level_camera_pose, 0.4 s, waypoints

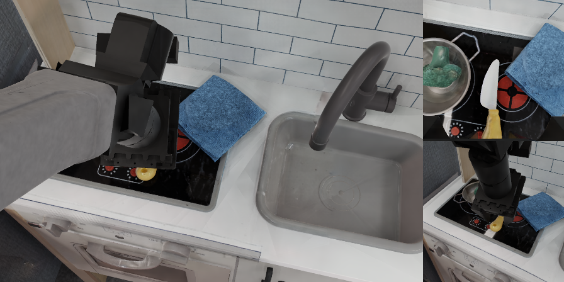R -88 567 273, 2 91 41, 100 0 -6, 42. Camera 597, 0 88 48, 100 0 0
R478642318502591541600500494042

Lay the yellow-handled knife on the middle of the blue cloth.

R478644318502591540600500494044
